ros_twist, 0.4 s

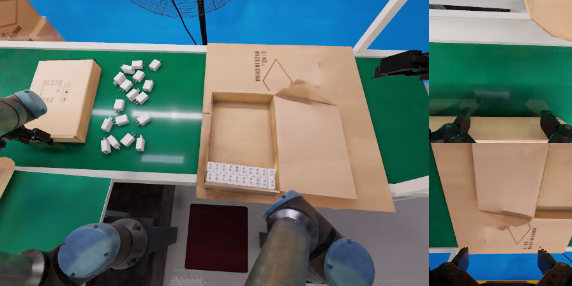R 377 -356 427, 48 2 -87, -1 100 2, 88. L 332 701 40, 0 1 -100, -2 100 1, 88. Camera 70 -6 778, 37 4 -93, 6 -100 -2

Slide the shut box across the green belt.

right_twist: {linear: {x: 0.000, y: 0.000, z: 0.000}, angular: {x: 0.00, y: 0.00, z: 0.00}}
right_gripper: {position: 0.088}
left_twist: {linear: {x: 0.132, y: 0.098, z: -0.001}, angular: {x: 0.00, y: -0.01, z: -0.15}}
left_gripper: {position: 0.088}
